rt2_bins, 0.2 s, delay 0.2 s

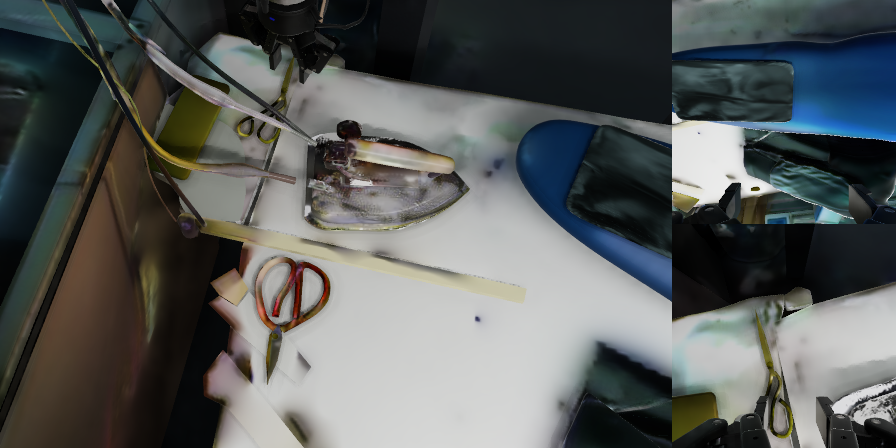R 449 -327 110, -5 -4 -100, -2 100 -3, 43. L 370 368 436, 48 0 -88, 0 100 0, 88. Camera 948 -15 862, -38 -17 -91, -47 88 3

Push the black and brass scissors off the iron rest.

0 128 128 127 128 128 127 132 128 128 128 128 128 128 0
